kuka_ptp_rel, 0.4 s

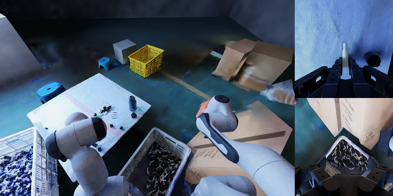R joints 1 -42 1 -154 -1 112 44, 326 -299 311, 0 -3 -100, -100 -5 0, 85. L joints 8 15 21 -149 -18 162 36, 359 534 30, -1 -1 -100, -59 -81 2, 12. Camera -89 80 1114, 67 -1 -74, -2 -100 -1

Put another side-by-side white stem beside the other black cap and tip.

R: GRIP(85.0)
L: PTP_REL {A1 -0.33, A2 -0.23, A3 0.32, A4 -0.35, A5 0.48, A6 0.02, A7 -0.48}
L: GRIP(36.6)
